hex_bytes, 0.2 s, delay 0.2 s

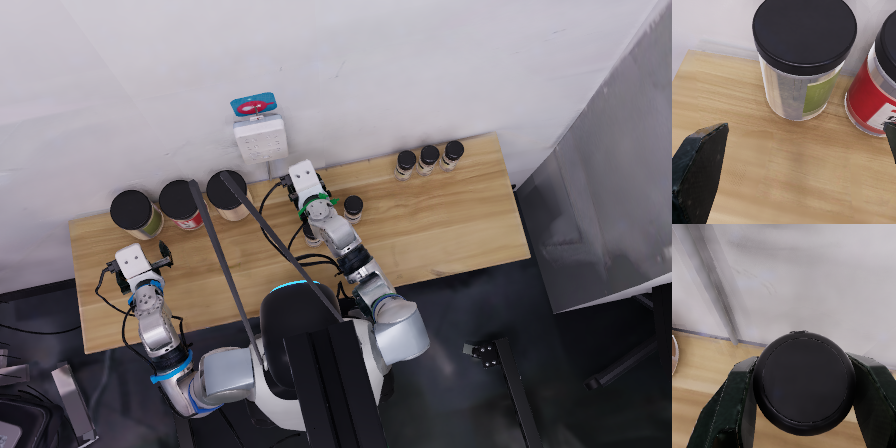R -78 1392 424, -31 62 72, 91 -1 41, 40. L -395 1353 255, -32 57 76, 92 0 39, 79. Camera 1507, 0 97 23, 100 0 0

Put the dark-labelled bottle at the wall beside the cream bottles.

7FA95B81071B7FF8B4FFF800800800800800800001
